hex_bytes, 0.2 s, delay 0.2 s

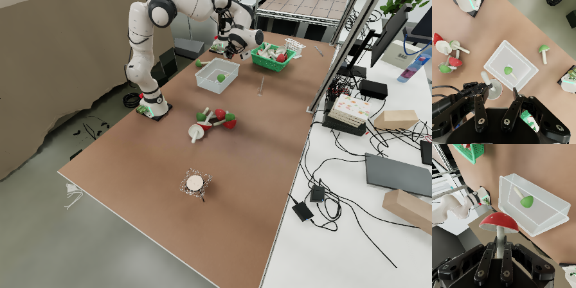R 56 573 1227, -46 51 72, -27 70 -66, 19. L 27 475 1283, 0 100 -2, -14 2 99, 65. Camera 874, -2 80 59, 100 2 0

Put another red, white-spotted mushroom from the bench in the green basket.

80E7BE83983281582FFFF8297EB7FB80B7F481642D
